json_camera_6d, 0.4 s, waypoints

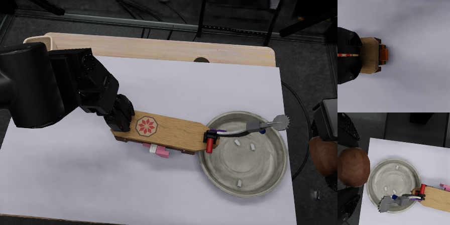R 282 84 506, -14 42 90, -6 -91 41, 72. L -106 21 690, 31 45 84, 20 -89 40, 4. Camera 759, 0 -41 -91
{"right": {"position": [0.282, 0.084, 0.506], "rotation": [-0.988, -0.003, -0.155, -0.062, -0.909, 0.413], "gripper": 0.072}, "left": {"position": [-0.106, 0.021, 0.690], "rotation": [-0.930, -0.047, 0.364, 0.202, -0.894, 0.401], "gripper": 0.004}}

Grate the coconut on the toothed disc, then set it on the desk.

{"right": {"position": [0.282, 0.121, 0.517], "rotation": [-0.943, 0.282, -0.177, -0.326, -0.888, 0.324], "gripper": 0.030}, "left": {"position": [-0.108, 0.023, 0.693], "rotation": [-0.932, -0.045, 0.358, 0.199, -0.893, 0.405], "gripper": 0.005}}
